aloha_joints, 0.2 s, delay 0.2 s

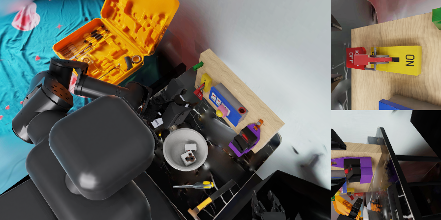R joints -37 -92 85 -113 120 20 -15, 383 -294 131, 59 69 -42, -76 65 -1, 42. L joints -23 51 -63 -112 66 7 50, 493 158 59, 87 -9 -48, -10 -100 0, 66. Camera 33 -205 1086, 30 34 -89, 75 -66 0
[-0.395, 0.893, -1.105, -1.959, 1.157, 0.120, 0.867, 0.63, -0.644, -1.610, 1.491, -1.979, 2.089, 0.351, -0.267, 0.40]

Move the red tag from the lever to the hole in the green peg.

[-0.410, 0.855, -1.101, -1.922, 1.152, 0.142, 0.862, 0.55, -0.644, -1.610, 1.491, -1.979, 2.089, 0.351, -0.267, 0.40]
